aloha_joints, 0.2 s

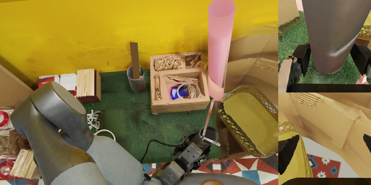R joints -101 45 55 126 46 -36 -6, 405 -337 136, 76 21 -62, 25 -97 -2, 92. L joints 166 54 -53 -122 -52 -34 -62, 284 26 38, 62 -61 -49, -70 -72 0, 55. Camera 149 182 873, 34 8 -94, 3 -100 -7
[2.893, 0.936, -0.928, -2.129, -0.904, -0.592, -1.080, 0.60, -1.770, 0.781, 0.959, 2.196, 0.809, -0.633, -0.107, 1.00]

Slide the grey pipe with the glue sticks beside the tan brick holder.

[2.893, 0.936, -0.928, -2.129, -0.904, -0.594, -1.080, 0.53, -1.770, 0.781, 0.959, 2.196, 0.809, -0.633, -0.107, 1.00]
